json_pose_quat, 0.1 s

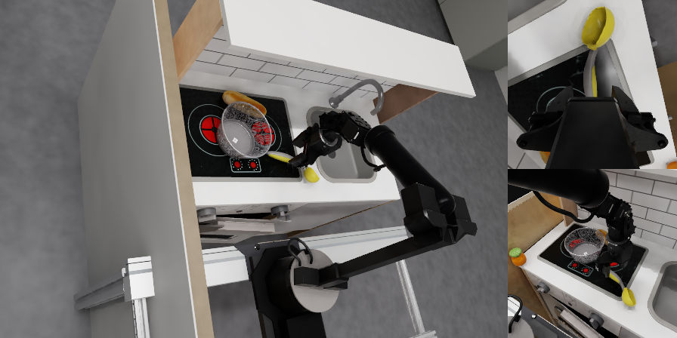R 265 -67 57, 1 1 -100, -90 43 -1, 45. Camera 1 500 697, 28 -55 -79, -19 -84 52
{"arm": {"position": [0.265, -0.067, 0.057], "rotation": [0.008, -0.535, 0.845, 0.002], "gripper": 0.045}}

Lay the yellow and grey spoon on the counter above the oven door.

{"arm": {"position": [0.265, -0.067, 0.054], "rotation": [0.008, -0.536, 0.844, -0.002]}}
